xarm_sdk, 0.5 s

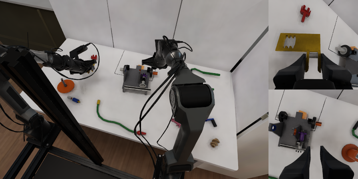R 412 -143 195, 38 15 -91, 33 -94 -2, 22. L 382 231 98, 62 -14 -77, 36 -82 44, 32. Camera -159 -195 799, 55 16 -82, 29 -96 0
right.set_servo_cartesian([412.1, -143.4, 195.5, -178.9, -24.1, 18.7])
right.set_gripper_position(187)
left.set_servo_cartesian([382.1, 230.8, 97.9, 150.3, -27.5, 38.4])
left.set_gripper_position(271)

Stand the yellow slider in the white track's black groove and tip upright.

right.set_servo_cartesian([396.1, -150.8, 194.4, -178.4, -25.3, 18.6])
right.set_gripper_position(261)
left.set_servo_cartesian([380.9, 237.5, 103.4, 152.2, -29.3, 38.5])
left.set_gripper_position(0)
